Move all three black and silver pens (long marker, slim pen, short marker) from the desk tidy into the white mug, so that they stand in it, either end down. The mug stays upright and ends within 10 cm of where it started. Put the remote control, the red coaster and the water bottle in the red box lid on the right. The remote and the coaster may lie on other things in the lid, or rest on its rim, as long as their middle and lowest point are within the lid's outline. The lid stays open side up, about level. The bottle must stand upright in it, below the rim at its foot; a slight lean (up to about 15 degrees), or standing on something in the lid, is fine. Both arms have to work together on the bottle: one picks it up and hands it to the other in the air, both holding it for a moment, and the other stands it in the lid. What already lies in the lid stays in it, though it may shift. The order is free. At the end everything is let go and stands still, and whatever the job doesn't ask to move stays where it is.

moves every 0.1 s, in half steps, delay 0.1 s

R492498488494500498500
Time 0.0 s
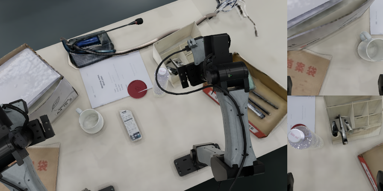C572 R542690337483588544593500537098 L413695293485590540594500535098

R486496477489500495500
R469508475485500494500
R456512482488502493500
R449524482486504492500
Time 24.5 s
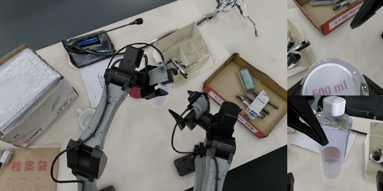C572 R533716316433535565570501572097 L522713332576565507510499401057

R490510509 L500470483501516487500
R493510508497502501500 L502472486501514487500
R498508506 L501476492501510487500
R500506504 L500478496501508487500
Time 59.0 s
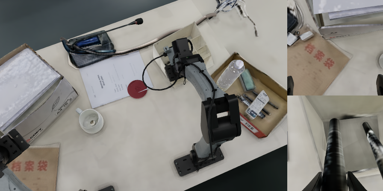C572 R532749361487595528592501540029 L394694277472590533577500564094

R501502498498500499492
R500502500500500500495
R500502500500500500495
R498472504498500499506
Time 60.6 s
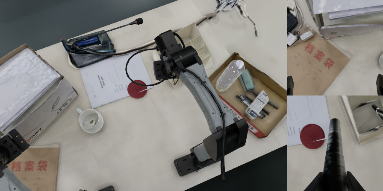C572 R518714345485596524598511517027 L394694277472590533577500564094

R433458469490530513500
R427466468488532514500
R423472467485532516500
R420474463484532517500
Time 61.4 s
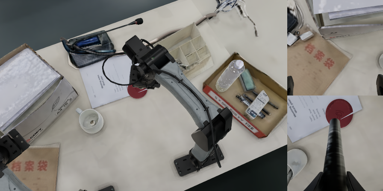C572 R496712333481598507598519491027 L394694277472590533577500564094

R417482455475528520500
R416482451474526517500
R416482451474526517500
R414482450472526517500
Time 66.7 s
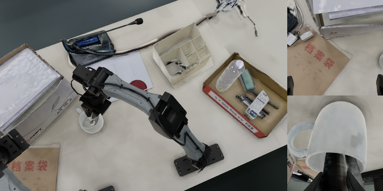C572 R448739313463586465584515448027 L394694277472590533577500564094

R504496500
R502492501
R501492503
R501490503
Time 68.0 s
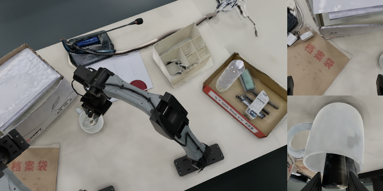C572 R449739313463586466584515448036 L394694277472590533577500564094

hold
hold
hold
R512482507502498501500
R526462515504496500500
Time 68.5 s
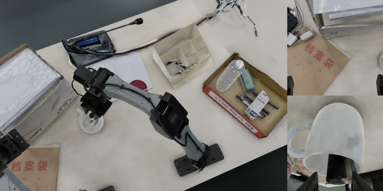C572 R449739313463586466584516448040 L394694277472590533577500564094

R544454529509490499500
R553452545516486504500
R560460559523482507500
R567470559524478505500
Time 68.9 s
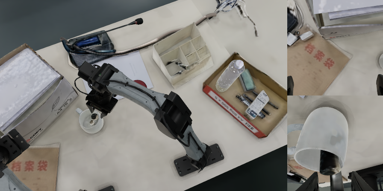C572 R456734314467588465587514453040 L394694277472590533577500564094

R576486552523476501500
R580500547520474497500
R583508546519474495500
R583506546519474495500
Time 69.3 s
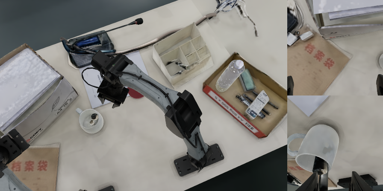C572 R468731322469591472591521464040 L394694277472590533577500564094

R583506546519472495500
R585504545520472493500
R585506545522472494500
R585506545522472494500
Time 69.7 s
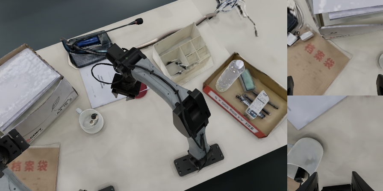C572 R480731329473594478595522478040 L394694277472590533577500564094

R585506545520472493500
R585506545520472493500
R583508545520472493500
R583506545520472493500
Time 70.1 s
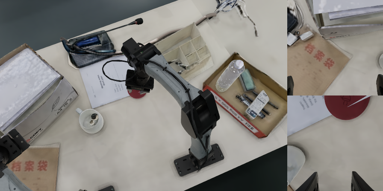C572 R494732335478596484597521491040 L394694277472590533577500564094

R580506547520472493500
R583506546520472493500
R583506546520472493500
R583506545518472492500
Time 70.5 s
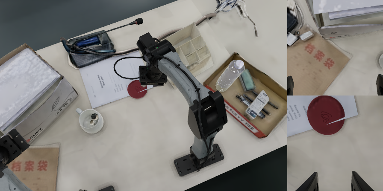C572 R506733342481598491598519505040 L394694277472590533577500564094

R583506545518472492500
R582506544518470492500
R582506542518470492500
R582506542518470492500
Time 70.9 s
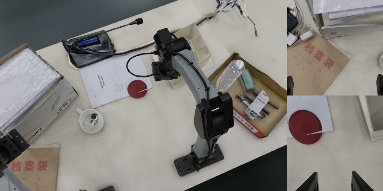C572 R519733349484599499597516518040 L394694277472590533577500564094

R583506540518472492500
R581506539516472492500
R579506539516472492500
R574504536516472493500
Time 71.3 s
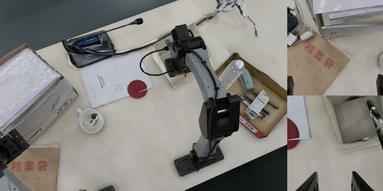C572 R532734356486599508594510531040 L394694277472590533577500564094

R555504524511478494500
R544506518509480495500
R538508518506484496500
R538510518506486496500
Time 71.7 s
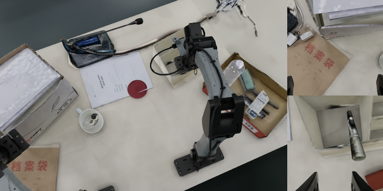C572 R541734360488598514591505541040 L394694277472590533577500564094

R534512518505490498500
R523512512503492499500
R517516507
R512520507
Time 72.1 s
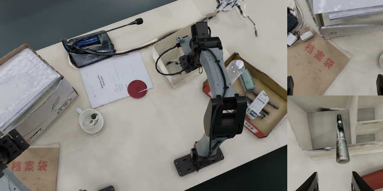C572 R545735363489598518589502546040 L394694277472590533577500564094

R512524507498498499500
R512526507
R512530507496498500500
R510528506
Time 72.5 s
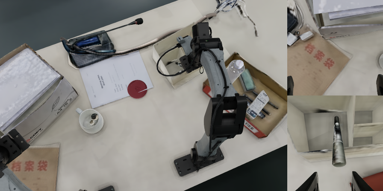C572 R546736364489597520588500548040 L394694277472590533577500564094

R509526504
R506526500493502501500
R506526500493502501500
R506524500493502501500
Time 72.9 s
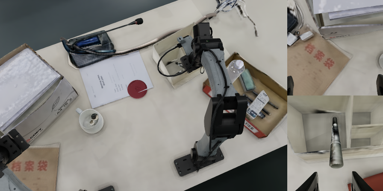C572 R547736364489597521587500549040 L394694277472590533577500564094

R506522500493502501500
R504522502493502501500
R500516500
R498506499
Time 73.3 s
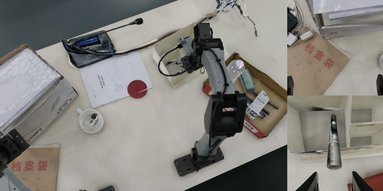C572 R548739364489598518587501548040 L394694277472590533577500564094

hold
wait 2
R495516507
R492530510
R490546509499498502500
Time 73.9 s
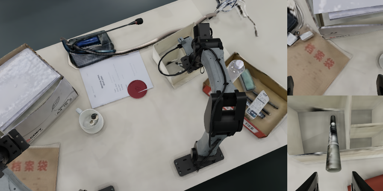C572 R548740365489598519587500548040 L394694277472590533577500564094

R490554504
R491536501
R493518497
R494504500497500501495
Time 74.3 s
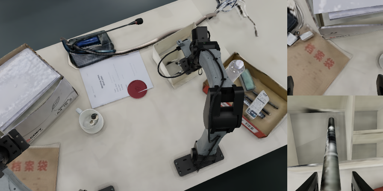C572 R548747366489598518587501548040 L394694277472590533577500564094

R494500500499500502495
R496500500500500500492
R496500500500500500492
R496498500500500500492
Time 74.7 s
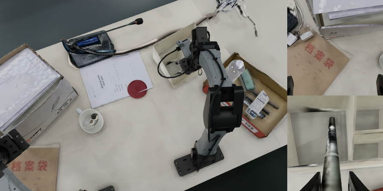C572 R548748366488598518587501548031 L394694277472590533577500564094

R496498500500500500492
R497498501500500500492
R499498502500500500492
R499498502500500500492
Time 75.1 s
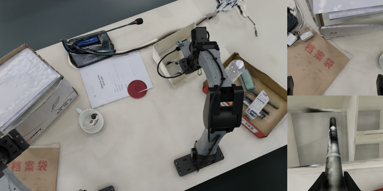C572 R547748366488598518587502548021 L394694277472590533577500564094

R499498502500500500495
R499498502500500500495
R498470506500500500506
R497440507
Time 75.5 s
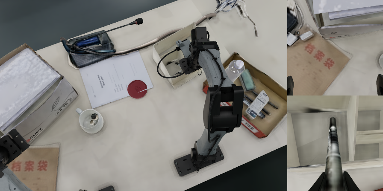C572 R547748366488598517588502548020 L394694277472590533577500564094

R485402509503504503500
R475376509505508504500
R453382494503516510500
R438396482501524513500
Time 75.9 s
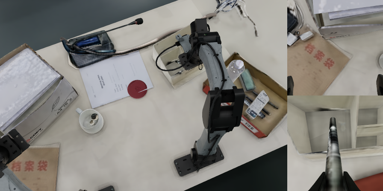C572 R544735365488599512588505547020 L394694277472590533577500564094

R431416472496530516500
R433422469495534517500
R449434482500528515500
R448440479498530514500
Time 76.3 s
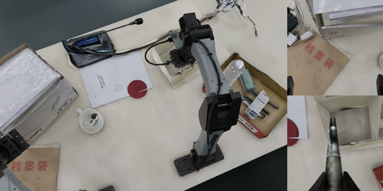C572 R533725360484599506592513536020 L394694277472590533577500564094

R444438473497530514500
R454444481499524513500
R448448479497526514500
R442450472494530515500
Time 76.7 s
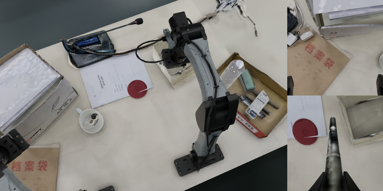C572 R525720355480598503595519524020 L394694277472590533577500564094

R452460480495524511500
R446464478493526512500
R443464475488530513500
R428468469483532515500
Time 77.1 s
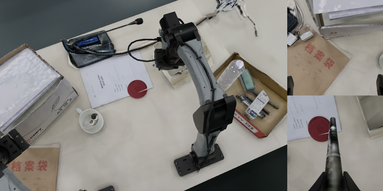C572 R516715351476597500596524512020 L394694277472590533577500564094

R421472466481534516500
R421476466479534515500
R421476466477534514500
R421478466475536514500
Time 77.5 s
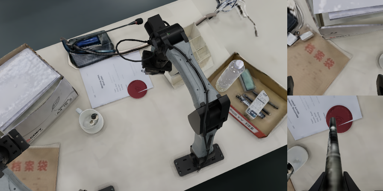C572 R504712345470595494595530496020 L394694277472590533577500564094

R421480466476536512500
R419482465474536511500
R420482463474534511500
R422482464472534510500
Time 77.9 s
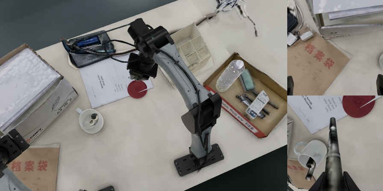C572 R490711339464592487592533478020 L394694277472590533577500564094

R422484464472534510500
R422484464472534510500
R422484464472532510500
R419484465472532510500
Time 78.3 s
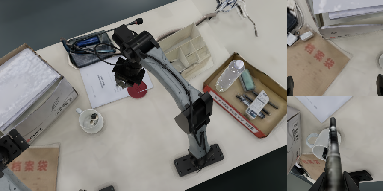C572 R478711333458588479586531460020 L394694277472590533577500564094

R419486465471532508500
R421486461469530507500
R421488461470530505500
R423488460469528502500
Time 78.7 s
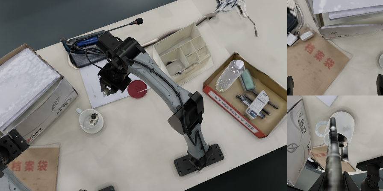C572 R465711326453584472579526445020 L394694277472590533577500564094

R430488461470526499500
R450488473477520499500
R460490475480516496500
R467490480482514497500
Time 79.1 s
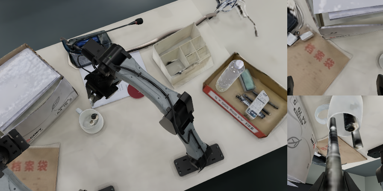C572 R454711321451580466573517434020 L394694277472590533577500564094

R468492478484510496500
R473492481484508496500
R479492487490506498500
R484494491494506500500
